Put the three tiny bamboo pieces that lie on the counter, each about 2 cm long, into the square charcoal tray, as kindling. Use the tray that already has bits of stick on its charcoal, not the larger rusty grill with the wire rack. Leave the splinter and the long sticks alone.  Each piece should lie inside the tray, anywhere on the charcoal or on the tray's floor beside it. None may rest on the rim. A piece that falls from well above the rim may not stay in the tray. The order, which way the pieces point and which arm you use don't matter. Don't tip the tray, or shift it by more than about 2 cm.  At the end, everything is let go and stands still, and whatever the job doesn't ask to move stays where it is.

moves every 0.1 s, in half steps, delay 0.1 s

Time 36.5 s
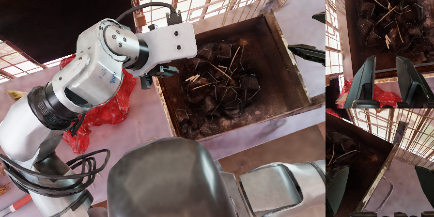C580 R569612310439559552566503575082e588600247 L506611292558580516515508401024e453586256

hold
hold
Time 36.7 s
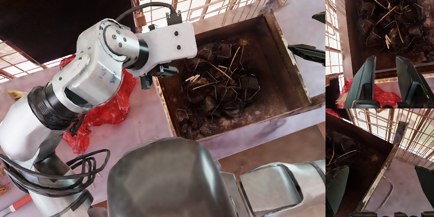C580 R569612310439559552566503575082e588600247 L506611292558580516515508401024e453586256

hold
hold
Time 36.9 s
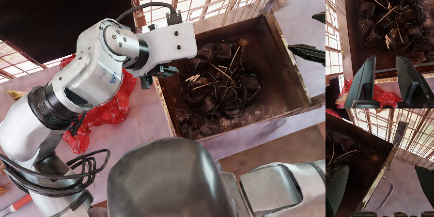C580 R569612310439559552566503575082e588600247 L506611292558580516515508401024e453586256

done
